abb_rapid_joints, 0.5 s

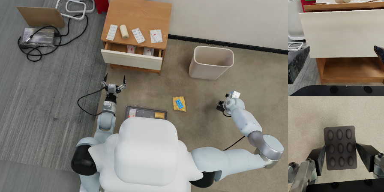R joints -27 25 -43 71 106 -29 22, 441 -521 105, 27 -9 -96, -32 -95 0, 53. L joints 90 -87 -31 -115 -1 1 1, 487 214 385, 100 -3 -8, -3 -100 -3, 101. Camera -5 9 1549, 30 2 -95, 10 -100 1
T_ROB_R: MoveAbsJ [-26.8,25.1,-43.0,71.0,106.2,-28.9,21.8], vmax, fine, tool0;
T_ROB_R: g_MoveTo 53.3;
T_ROB_L: MoveAbsJ [89.8,-86.8,-31.4,-114.6,-0.9,1.3,0.9], vmax, fine, tool0;
T_ROB_L: g_MoveTo 101.4;

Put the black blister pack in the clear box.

T_ROB_R: MoveAbsJ [-22.6,39.5,-49.8,75.8,111.2,-19.1,35.1], vmax, fine, tool0;
T_ROB_R: g_MoveTo 37.9;
